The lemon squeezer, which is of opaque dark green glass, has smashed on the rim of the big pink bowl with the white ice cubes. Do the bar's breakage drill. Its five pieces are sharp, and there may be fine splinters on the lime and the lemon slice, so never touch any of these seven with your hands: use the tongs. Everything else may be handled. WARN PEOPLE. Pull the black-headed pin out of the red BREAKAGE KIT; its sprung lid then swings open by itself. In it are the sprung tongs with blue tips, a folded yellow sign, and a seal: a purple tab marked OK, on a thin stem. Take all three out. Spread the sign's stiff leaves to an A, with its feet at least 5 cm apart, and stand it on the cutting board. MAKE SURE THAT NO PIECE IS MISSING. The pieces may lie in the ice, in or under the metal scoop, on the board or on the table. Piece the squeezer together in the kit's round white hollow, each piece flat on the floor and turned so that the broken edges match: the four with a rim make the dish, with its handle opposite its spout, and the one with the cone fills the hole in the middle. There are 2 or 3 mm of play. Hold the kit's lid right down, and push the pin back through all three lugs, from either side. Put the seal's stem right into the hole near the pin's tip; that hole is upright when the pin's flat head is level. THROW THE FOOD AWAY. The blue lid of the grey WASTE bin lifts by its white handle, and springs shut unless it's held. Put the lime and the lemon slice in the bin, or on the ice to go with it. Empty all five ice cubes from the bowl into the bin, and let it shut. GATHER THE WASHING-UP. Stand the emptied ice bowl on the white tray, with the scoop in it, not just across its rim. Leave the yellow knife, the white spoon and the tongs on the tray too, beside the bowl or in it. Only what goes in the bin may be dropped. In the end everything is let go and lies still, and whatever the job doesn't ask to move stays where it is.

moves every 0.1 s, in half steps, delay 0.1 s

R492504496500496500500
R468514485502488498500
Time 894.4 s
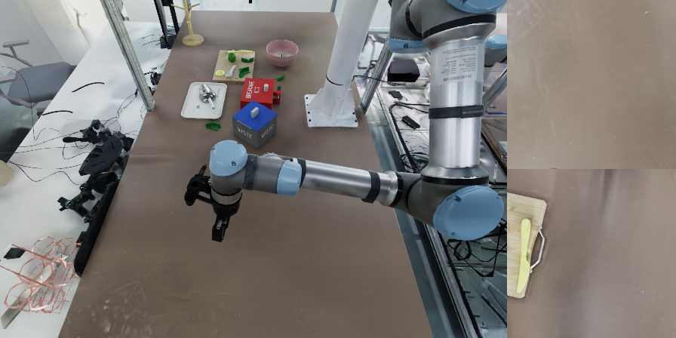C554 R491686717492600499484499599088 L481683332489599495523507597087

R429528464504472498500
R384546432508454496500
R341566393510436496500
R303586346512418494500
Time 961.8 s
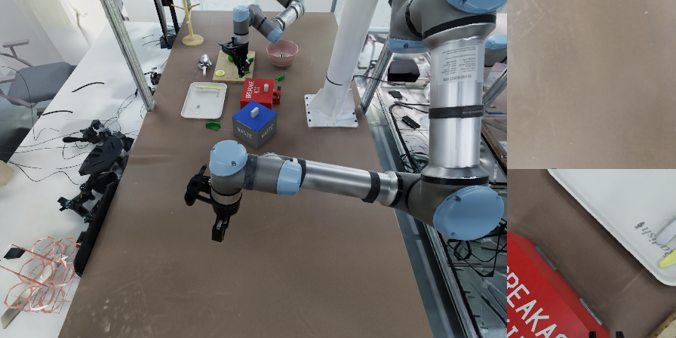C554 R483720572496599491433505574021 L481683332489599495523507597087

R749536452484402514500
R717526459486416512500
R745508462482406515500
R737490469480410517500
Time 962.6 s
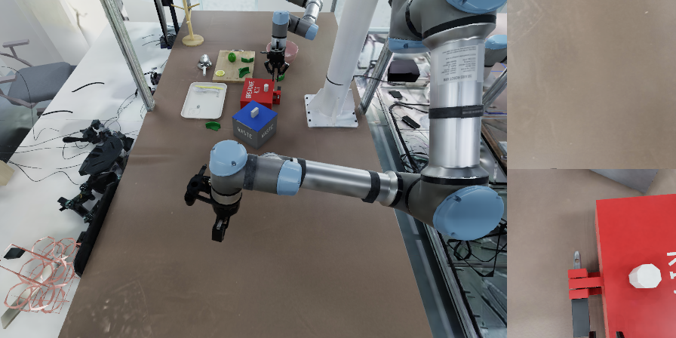C554 R531723563497597476402501518021 L481683332489599495523507597087

R522494499498492502500
R508496500
hold
hold
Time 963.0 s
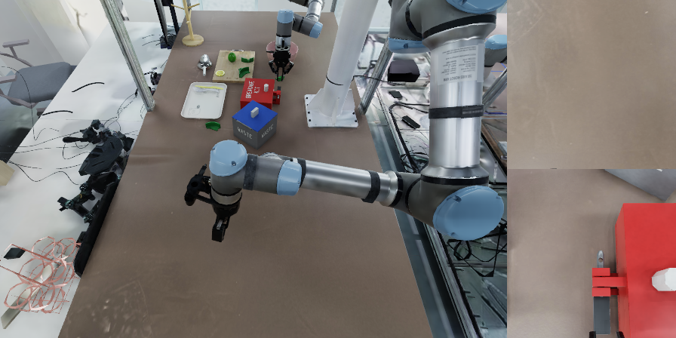C554 R535722563497597475401500512021 L481683332489599495523507597087

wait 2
R500510494500500500507
R500518490500500500507
R500526486500500500507
R500528484498500500507
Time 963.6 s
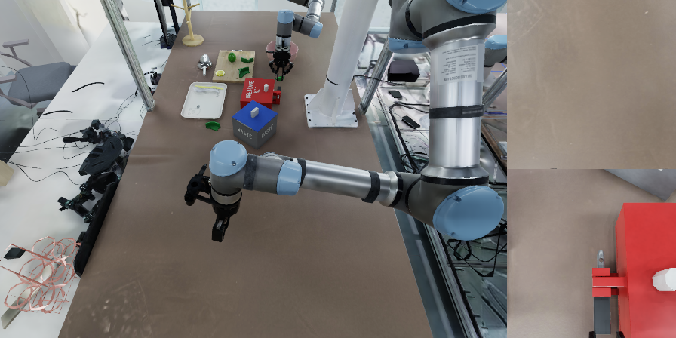C554 R536723563497597475401500512025 L481683332489599495523507597087

R500528484
R500528486
R500526488
R500526490
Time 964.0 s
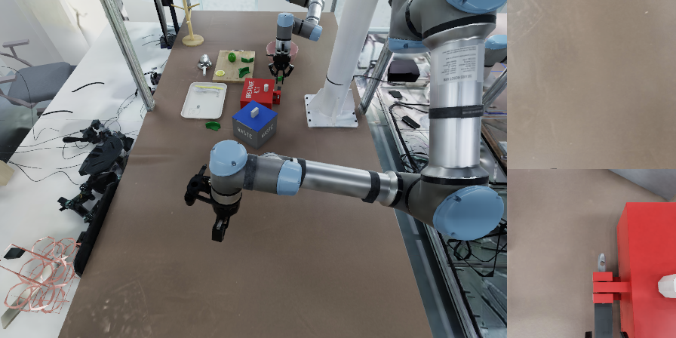C554 R536726561497597474401500512028 L481683332489599495523507597087

R500524490
R500522492
R500520492
R500516494
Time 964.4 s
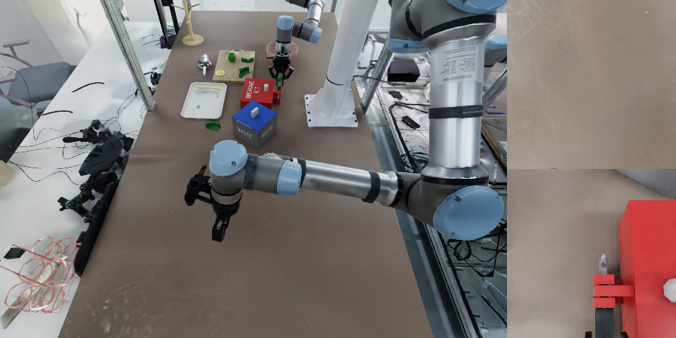C554 R536729560497597474401500512028 L481683332489599495523507597087

R500514494
R500514496
R500512496
R500512498
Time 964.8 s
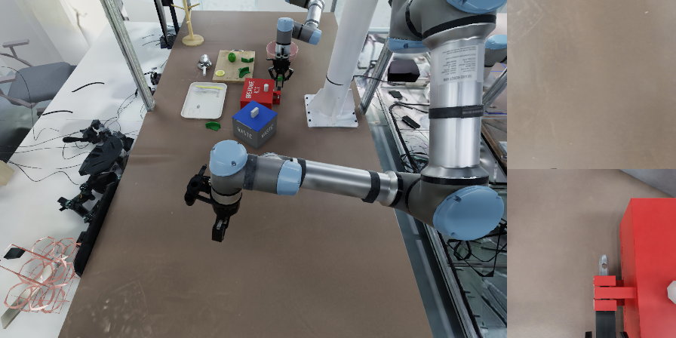C554 R536731560497597474401500512028 L481683332489599495523507597087

R500512498
R500512498
R500510498
R500510498
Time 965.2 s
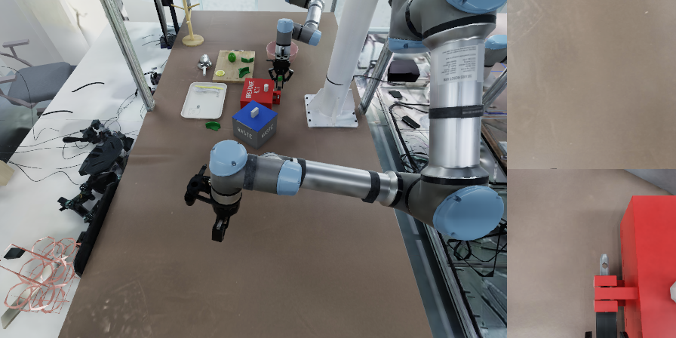C554 R536732560497597474401500512028 L481683332489599495523507597087

R500510498
R500510498
R500510498
R500510498
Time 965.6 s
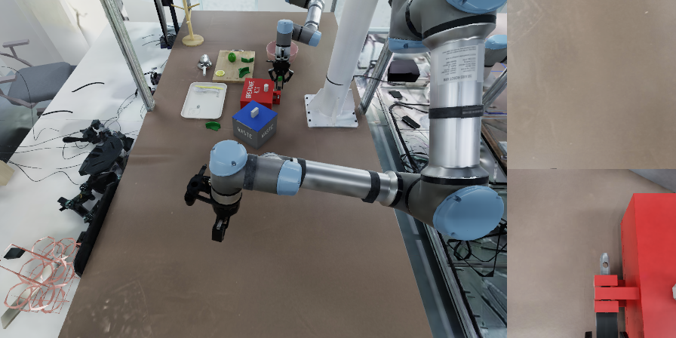C554 R536733560497597474401500512028 L481683332489599495523507597087

R500508498
R500508498
R500508498
R500506498
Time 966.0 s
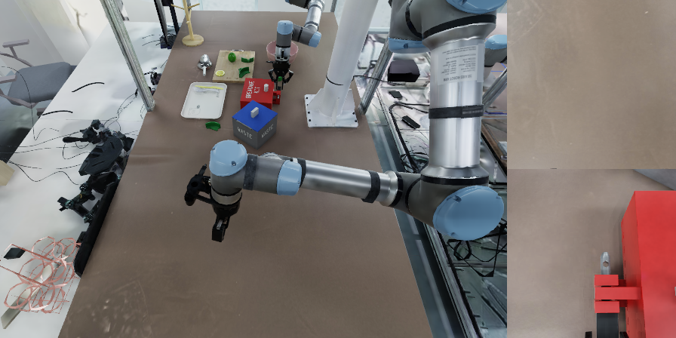C554 R536734560497597474401500512028 L481683332489599495523507597087

R500506498
R500504498
hold
hold
